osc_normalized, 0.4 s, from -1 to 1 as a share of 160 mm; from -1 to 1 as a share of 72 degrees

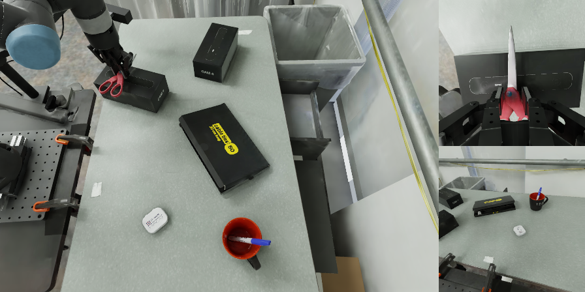R 334 272 114, -1 0 -100, 90 -44 -1, 25. Camera 597 -280 659, 3 45 -89, 100 -7 -1

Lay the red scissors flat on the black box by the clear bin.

[0.000, 0.000, 0.000, 0.000, 0.000, 0.000, 0.76]
